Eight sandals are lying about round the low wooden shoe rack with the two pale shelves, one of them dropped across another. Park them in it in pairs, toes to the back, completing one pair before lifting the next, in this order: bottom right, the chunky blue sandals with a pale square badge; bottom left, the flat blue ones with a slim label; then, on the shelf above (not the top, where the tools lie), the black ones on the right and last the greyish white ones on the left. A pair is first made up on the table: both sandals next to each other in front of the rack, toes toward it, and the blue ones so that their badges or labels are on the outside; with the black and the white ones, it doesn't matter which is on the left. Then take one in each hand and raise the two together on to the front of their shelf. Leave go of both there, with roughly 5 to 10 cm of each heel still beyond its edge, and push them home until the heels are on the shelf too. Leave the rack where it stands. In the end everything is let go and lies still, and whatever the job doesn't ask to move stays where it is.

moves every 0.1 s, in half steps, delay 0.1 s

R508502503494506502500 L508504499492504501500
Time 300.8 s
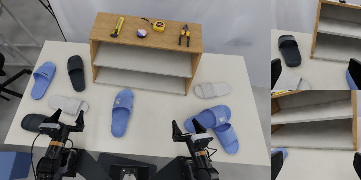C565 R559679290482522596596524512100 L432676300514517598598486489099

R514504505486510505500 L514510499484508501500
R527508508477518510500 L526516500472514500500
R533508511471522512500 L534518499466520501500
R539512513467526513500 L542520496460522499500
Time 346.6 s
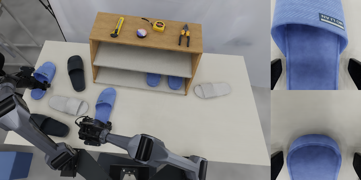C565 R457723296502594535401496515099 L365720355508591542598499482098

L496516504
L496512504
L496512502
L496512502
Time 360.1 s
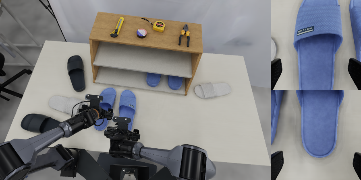C565 R490709284505591542599501488099 L459707309505590543599501486098

R508554525 L506554505
R508544521 L504546506
R508542519 L502544504
R507540517 L502542502
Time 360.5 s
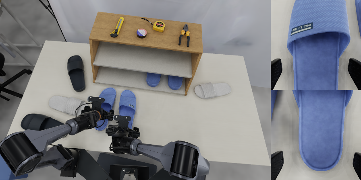C565 R490716288504591542599501488099 L460715311505590544599501486098

R507536515 L504538500
R509534515 L504536496
R509532513 L503534492
R509530511 L503534490496502498500
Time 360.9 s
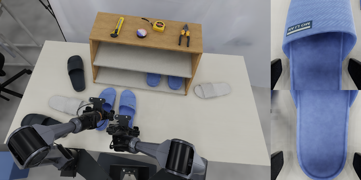C565 R490720290504590542599501488099 L460719312505590544599501486098

R509524507 L501526490
R508518505 L501518490
R508514505 L501514490
R508512503 L499514490494504502500
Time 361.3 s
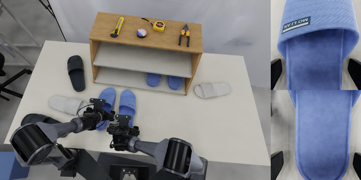C565 R490722291504590543599502488099 L461721312507589544599499486098

R508512503 L499514490494504502500
R508508503 L499514492496504502500
R506506501500500498460 L499510494496500500460
R502502500500500500460 L500506496498500500460
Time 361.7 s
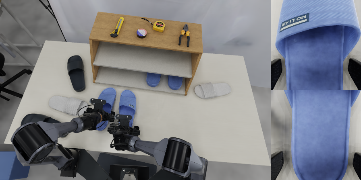C565 R491724291504590542599501488092 L461722311507590543599500485091

R500500500500500500460 L500504498498500500460
R500500500500500500460 L500502498500500500460
R500500500500500500460 L500502498500500500460
R500500500500500500460 L500502498500500500460
